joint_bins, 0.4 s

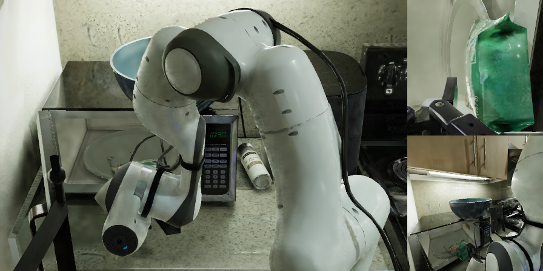R joints 47 26 3 -136 -119 117 70, 493 322 87, 95 -8 -32, -32 -3 -95, 81. Camera -675 237 928, 86 -5 -51, -5 -100 0

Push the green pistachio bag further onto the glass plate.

128 128 128 128 128 128 128 232
